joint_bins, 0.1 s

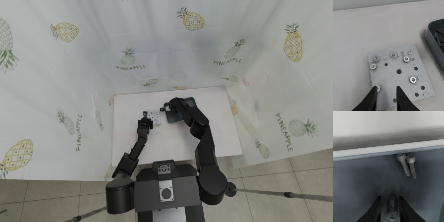R joints -63 5 76 -27 -15 58 37, 574 -106 15, 12 -1 -99, 99 6 12, 20. L joints 17 -12 -33 102 10 25 -64, 479 98 132, 73 -12 -67, -17 -99 -1, 22. Camera 30 -17 1292, 40 -2 -92, -10 -100 -2

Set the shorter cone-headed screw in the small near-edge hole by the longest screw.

129 128 129 129 129 127 126 49 128 128 128 128 128 128 128 57
